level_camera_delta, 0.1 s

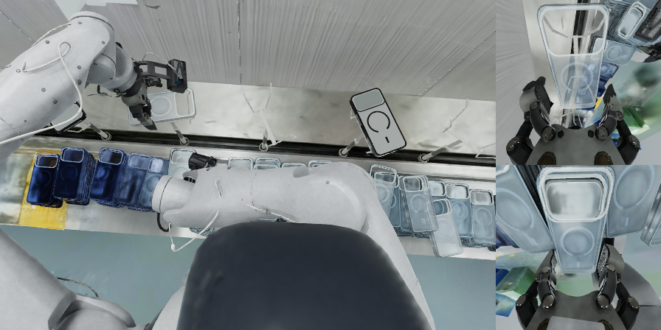R -124 892 96, 3 100 7, 97 -1 -26, 80. L -234 736 317, 15 99 -1, 12 -3 -99, 99. Camera 1066, 0 97 23, 100 0 0

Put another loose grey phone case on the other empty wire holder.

R501500501500501500489 L499499501500500500501
